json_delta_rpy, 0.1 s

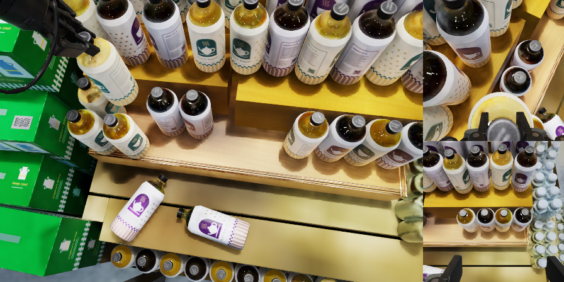R 380 -365 703, 48 1 -88, 0 -100 -2, 88. L 591 272 493, 19 -33 -93, -87 -50 0, 32. Camera 271 -47 953, 31 11 -95, 15 -99 -6

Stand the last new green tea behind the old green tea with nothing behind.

{"left": {"position": {"x": -0.3, "y": -0.1, "z": -6.1}, "grip": 0.00}}
